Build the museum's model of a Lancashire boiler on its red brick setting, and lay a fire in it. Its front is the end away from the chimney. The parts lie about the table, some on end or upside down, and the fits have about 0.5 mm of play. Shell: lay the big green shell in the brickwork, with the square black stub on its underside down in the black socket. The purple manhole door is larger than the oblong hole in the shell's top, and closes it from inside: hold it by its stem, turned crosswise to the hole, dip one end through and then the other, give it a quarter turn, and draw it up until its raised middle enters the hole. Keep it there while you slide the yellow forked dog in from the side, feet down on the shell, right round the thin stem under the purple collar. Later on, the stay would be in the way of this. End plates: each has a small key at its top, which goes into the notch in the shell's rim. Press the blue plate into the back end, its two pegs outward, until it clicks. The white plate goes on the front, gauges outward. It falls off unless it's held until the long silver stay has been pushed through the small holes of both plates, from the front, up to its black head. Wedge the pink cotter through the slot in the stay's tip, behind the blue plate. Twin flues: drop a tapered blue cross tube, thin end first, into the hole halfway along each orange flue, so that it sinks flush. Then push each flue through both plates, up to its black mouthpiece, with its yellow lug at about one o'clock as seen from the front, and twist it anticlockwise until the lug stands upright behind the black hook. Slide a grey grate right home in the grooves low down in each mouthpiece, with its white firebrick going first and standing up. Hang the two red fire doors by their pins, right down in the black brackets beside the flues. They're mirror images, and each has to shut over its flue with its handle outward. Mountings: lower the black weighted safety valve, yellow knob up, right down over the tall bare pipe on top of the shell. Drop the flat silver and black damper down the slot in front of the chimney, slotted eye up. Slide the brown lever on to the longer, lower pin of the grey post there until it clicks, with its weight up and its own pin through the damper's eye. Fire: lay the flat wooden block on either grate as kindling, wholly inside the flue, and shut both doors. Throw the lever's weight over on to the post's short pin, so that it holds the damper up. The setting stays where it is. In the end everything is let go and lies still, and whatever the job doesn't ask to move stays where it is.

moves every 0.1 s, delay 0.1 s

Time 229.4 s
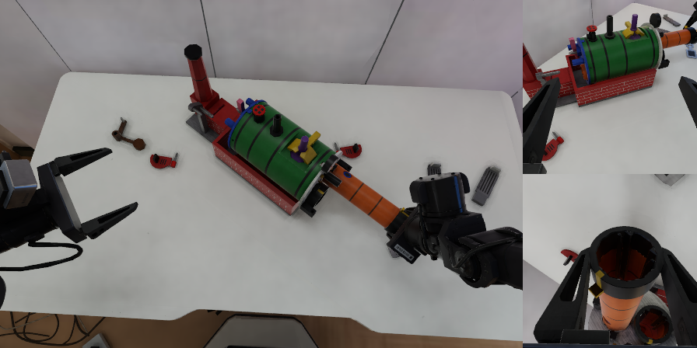C567 R569661295499592540438531428054 L452612300585514551552500415097

R495500503
R495500504
R495501504
R494501504
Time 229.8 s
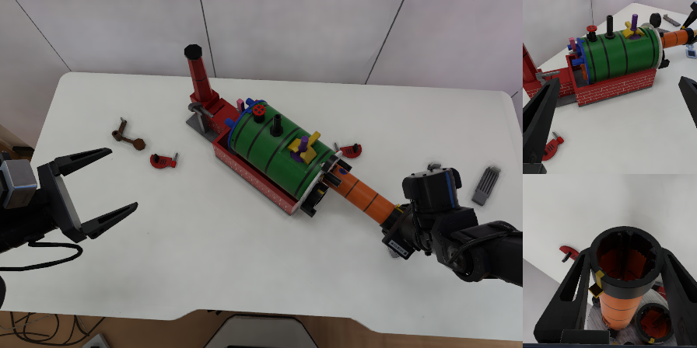C567 R567661297499592540438531428054 L452612300585514551552500415097

R494500504
R496500503
R496500503
R495501503
